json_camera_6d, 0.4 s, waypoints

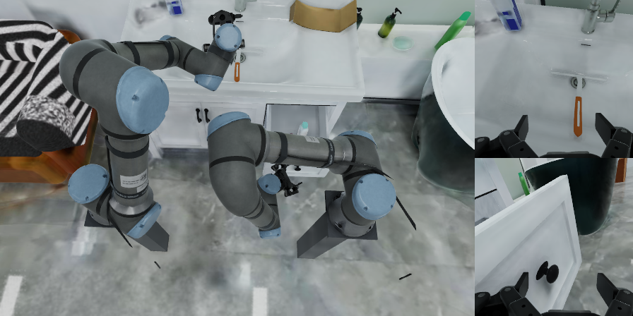R 253 65 1459, 75 -29 59, 42 90 -10, 88. L -55 -403 1253, -10 -21 97, 99 -14 7, 87. Camera 1120, 1 -40 -92
{"right": {"position": [0.253, 0.065, 1.459], "rotation": [0.504, -0.324, -0.801, 0.422, 0.901, -0.099], "gripper": 0.088}, "left": {"position": [-0.055, -0.403, 1.253], "rotation": [-0.126, -0.968, -0.217, 0.987, -0.144, 0.071], "gripper": 0.087}}

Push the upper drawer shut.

{"right": {"position": [0.258, -0.039, 1.504], "rotation": [0.504, -0.323, -0.801, 0.421, 0.902, -0.099], "gripper": 0.088}, "left": {"position": [-0.186, -0.532, 1.249], "rotation": [-0.145, -0.861, -0.487, 0.977, -0.202, 0.067], "gripper": 0.087}}
